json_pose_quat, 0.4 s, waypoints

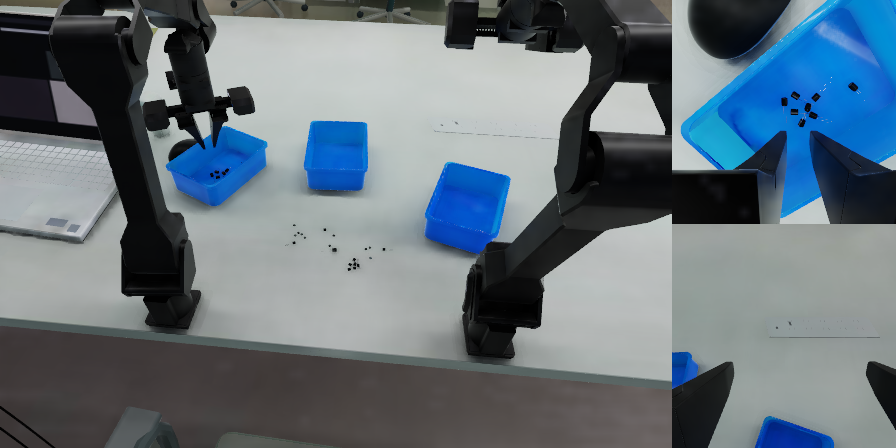R 351 -232 281, 76 -2 -65, -1 -100 1, 86. L 318 261 85, 0 0 -100, 44 -90 0, 15. Camera -341 -42 557, 70 6 -71, 10 -100 1
{"right": {"position": [0.351, -0.232, 0.281], "rotation": [0.008, 0.908, -0.001, 0.418], "gripper": 0.086}, "left": {"position": [0.318, 0.261, 0.085], "rotation": [0.000, -0.975, -0.223, 0.000], "gripper": 0.015}}

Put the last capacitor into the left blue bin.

{"right": {"rotation": [0.008, 0.908, 0.000, 0.419]}, "left": {"position": [0.303, 0.177, 0.076], "rotation": [0.004, -1.000, 0.021, 0.000], "gripper": 0.016}}
